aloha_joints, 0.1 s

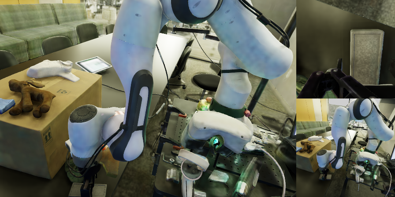R joints 34 52 3 -118 -14 169 32, 400 330 44, -3 0 -100, -30 95 1, 76. Camera 190 656 678, 16 -84 -52, -95 -27 15
[0.590, 0.911, 0.048, -2.057, -0.251, 2.944, 0.554, 0.84]

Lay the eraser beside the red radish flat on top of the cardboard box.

[0.612, 0.976, 0.026, -2.002, -0.259, 2.980, 0.561, 0.84]
